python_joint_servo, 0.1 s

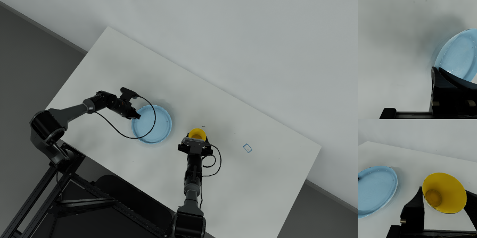R joints 22 98 -32 -1 -25 -1, 369 -152 93, 76 30 -57, 37 -93 1, 71. L joints -16 102 -55 -30 37 3, 320 146 51, 14 -33 -93, 4 -94 34, 3. Camera 129 -204 1347, 21 13 -97, 52 -86 0
right.servo_j([0.385, 1.704, -0.563, -0.024, -0.431, -0.016])
right.gripper.move(0.071)
left.servo_j([-0.272, 1.788, -0.965, -0.530, 0.647, 0.050])
left.gripper.move(0.003)

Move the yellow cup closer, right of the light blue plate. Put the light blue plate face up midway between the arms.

right.servo_j([0.403, 1.633, -0.435, -0.042, -0.497, 0.000])
right.gripper.move(0.060)
left.servo_j([-0.348, 1.731, -0.864, -0.561, 0.592, 0.022])
left.gripper.move(0.000)
